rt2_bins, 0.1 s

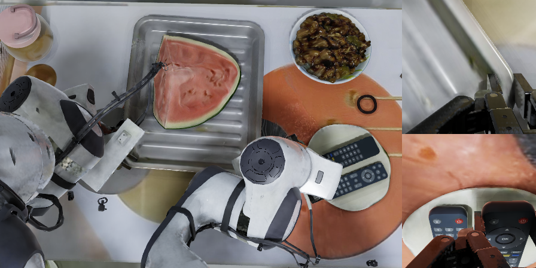R 340 -251 43, 16 -41 -90, 94 35 0, 42. L 367 133 38, -10 -38 -92, -76 62 -18, 18. Camera 113 -14 1100, 28 -1 -96, -2 -100 0

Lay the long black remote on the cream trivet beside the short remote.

0 129 127 125 128 128 128 246 128 128 127 128 128 128 254
